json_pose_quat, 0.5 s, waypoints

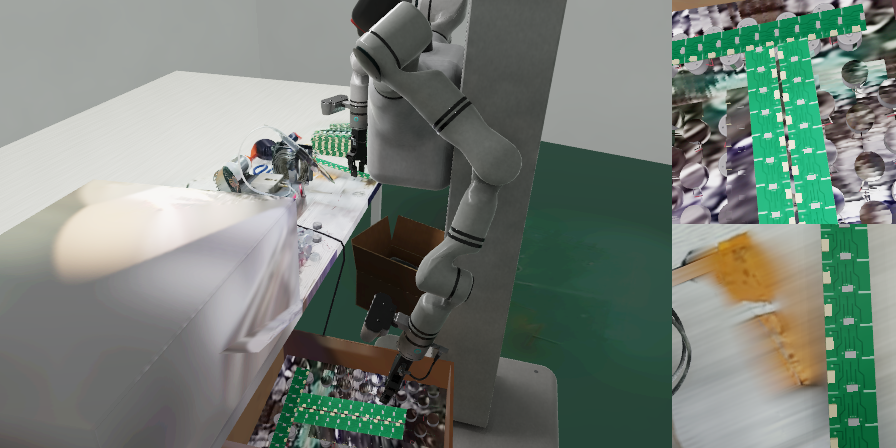R 213 -338 35, 1 1 -100, -36 -93 -1, 30. L -55 329 -128, 30 -8 -95, 0 -100 9, 38. Camera -219 1145 721, 28 -83 -49, -95 -32 0
{"right": {"position": [0.213, -0.338, 0.035], "rotation": [0.005, -0.983, 0.181, -0.003], "gripper": 0.030}, "left": {"position": [-0.055, 0.329, -0.128], "rotation": [0.043, 0.988, 0.004, 0.151], "gripper": 0.038}}

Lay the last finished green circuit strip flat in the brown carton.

{"right": {"position": [0.174, -0.346, 0.045], "rotation": [0.001, -0.999, 0.036, -0.003], "gripper": 0.000}, "left": {"position": [-0.046, 0.310, -0.076], "rotation": [0.019, 0.982, -0.102, 0.156], "gripper": 0.040}}
